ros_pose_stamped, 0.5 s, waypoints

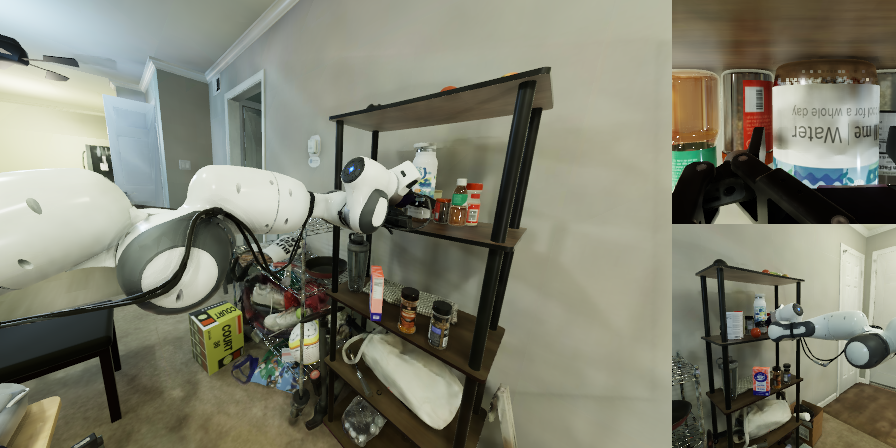R 998 -23 49, 96 -1 -29, 1 100 -1, 87. Camera 289 -379 124, 67 71 -20, 73 -68 5
pose: {position: {x: 0.9982, y: -0.0232, z: 0.0493}, orientation: {x: 0.001, y: 0.803, z: -0.006, w: 0.596}}
gripper: {position: 0.0873}

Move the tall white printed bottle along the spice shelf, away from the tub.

pose: {position: {x: 0.9994, y: -0.0229, z: 0.0524}, orientation: {x: 0.003, y: 0.804, z: -0.007, w: 0.595}}
gripper: {position: 0.0876}
